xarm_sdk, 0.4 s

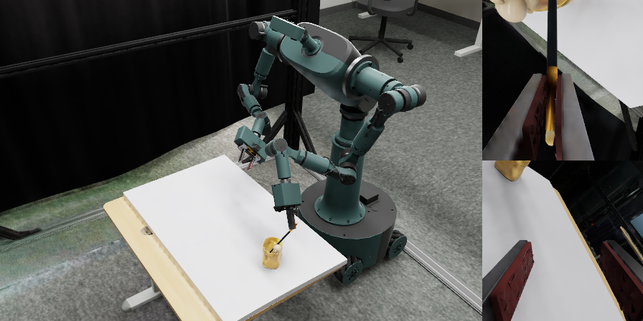R 354 -24 153, 74 63 -23, 57 -41 71, 42. L 420 353 139, 25 62 -74, -78 -33 -53, 5. Camera 1266 1301 1268, -46 -68 -56, -83 56 0
right.set_servo_cartesian([353.6, -23.9, 153.1, 108.1, -41.5, 118.4])
right.set_gripper_position(410)
left.set_servo_cartesian([419.9, 353.1, 138.9, -144.3, 23.7, -51.2])
left.set_gripper_position(53)

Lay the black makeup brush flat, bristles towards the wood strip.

right.set_servo_cartesian([353.8, -24.4, 153.1, 108.0, -41.4, 118.4])
right.set_gripper_position(399)
left.set_servo_cartesian([419.2, 354.9, 161.7, -144.2, 23.5, -51.3])
left.set_gripper_position(0)
